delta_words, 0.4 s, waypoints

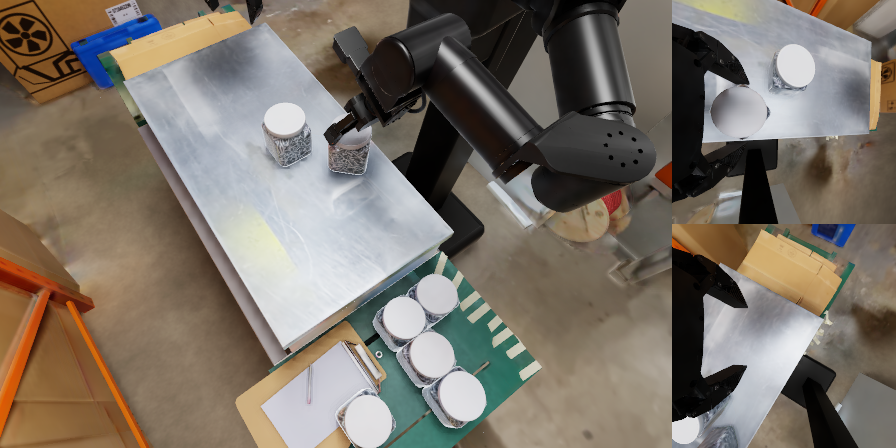R -232 606 846, 0 100 0, 90 0 -43, 102. L 42 665 559, -23 91 34, 82 0 57, 103. Camera 929, 1 90 44, 100 -2 0

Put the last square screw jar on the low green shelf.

R open 1 L down 5 near 2 tipaway 0 close 34
